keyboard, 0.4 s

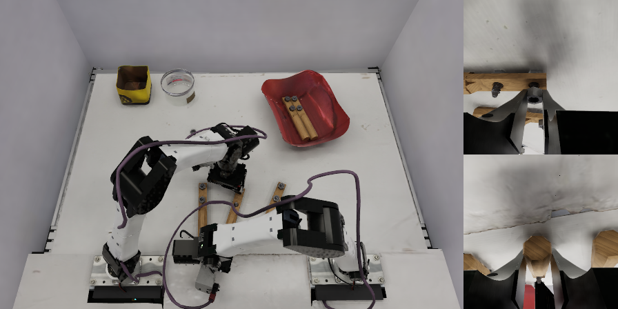R -14 961 260, 8 96 25, -96 1 29, 27. L 21 937 404, 0 100 -1, 33 1 94, 19. Camera 978, 0 87 49, 100 0 0

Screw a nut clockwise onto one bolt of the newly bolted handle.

R> x27 L> a5 f9 s2 e17 x19
